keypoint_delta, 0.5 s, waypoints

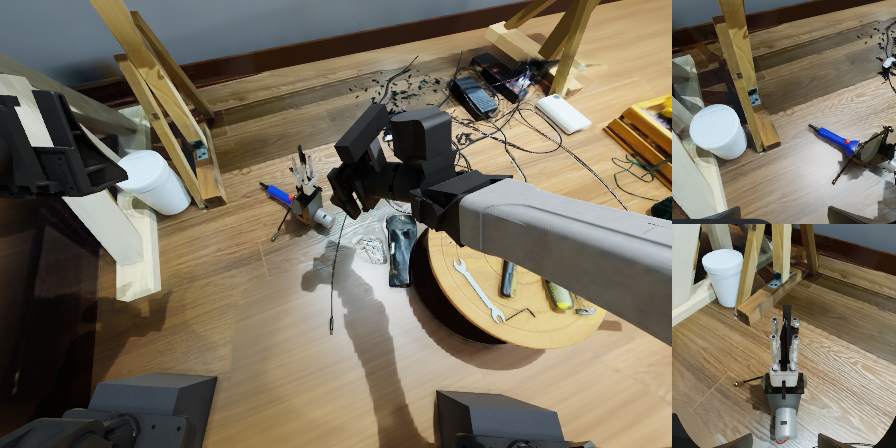R 15 408 266, -70 52 49, 57 0 82, 56. L -325 262 197, 2 67 74, 100 0 -3, 74. Camera 635, 0 90 43, 100 0 0

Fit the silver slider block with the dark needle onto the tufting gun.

R503488497500499498492500492 L500500500500500500500500500
